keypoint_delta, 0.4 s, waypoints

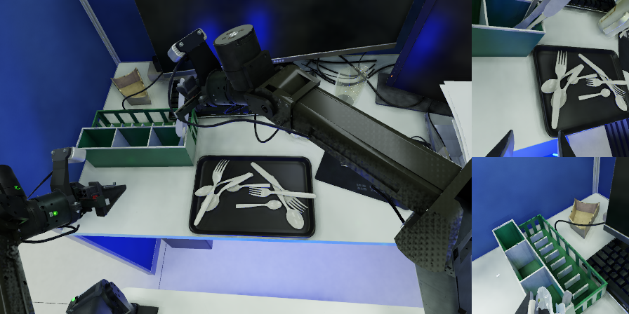R -144 438 408, -80 42 43, 54 19 82, 2. L -280 517 235, 51 63 59, 85 -47 -24, 30. Camera 723, -8 87 49, 100 9 0

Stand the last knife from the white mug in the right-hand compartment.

R473511522497496494490494488 L500500500496502501503497499
